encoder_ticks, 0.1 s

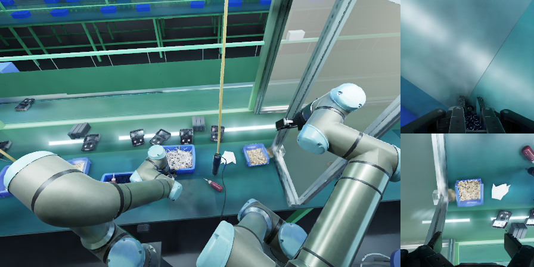R joints 44 -126 111 -95 -69 -40, 378 -367 421, 47 3 -88, 2 100 5, 88. L joints 56 -84 139 -145 -91 -66, 376 206 13, -2 -1 -100, -54 84 0, 19. Camera -117 27 999, 66 -3 -75, -8 -100 -3
2550,614,3311,970,1258,1596,88,2681,1093,3628,394,1009,1293,19

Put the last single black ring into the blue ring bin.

2550,614,3311,970,1258,1596,88,2681,1093,3628,394,1009,1292,0
